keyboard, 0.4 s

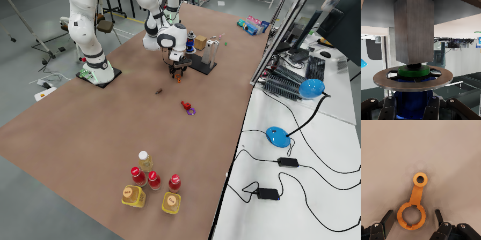R 23 756 927, -1 100 -1, -91 -1 -41, 68. L 110 626 1127, 100 0 4, -4 0 100, 40. Camera 767, 5 83 56, 100 -6 0

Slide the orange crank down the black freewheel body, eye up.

R> r2 x60 L> x40
